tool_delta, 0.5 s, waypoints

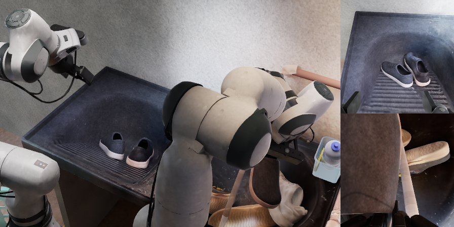R 284 1005 945, -35 92 17, -92 -37 10, 9. L -293 808 1102, 24 86 44, 89 -1 -47, 89. Camera 1085, 0 65 76, 100 0 0

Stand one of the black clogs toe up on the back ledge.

R503502489503503501491
